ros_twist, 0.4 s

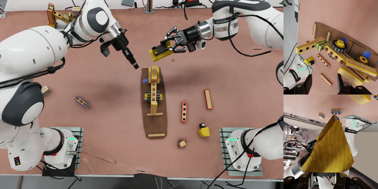R 448 -64 326, -36 93 -8, -91 -37 -17, 41. L 369 82 275, -48 -49 -73, 72 26 -65, 53. Camera -49 27 1057, 31 3 -95, 0 -100 -3

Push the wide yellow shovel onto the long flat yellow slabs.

right_twist: {linear: {x: 0.067, y: -0.021, z: -0.004}, angular: {x: 0.24, y: -0.67, z: 0.04}}
right_gripper: {position: 0.001}
left_twist: {linear: {x: 0.012, y: 0.066, z: -0.034}, angular: {x: 0.00, y: -0.23, z: -0.56}}
left_gripper: {position: 0.089}
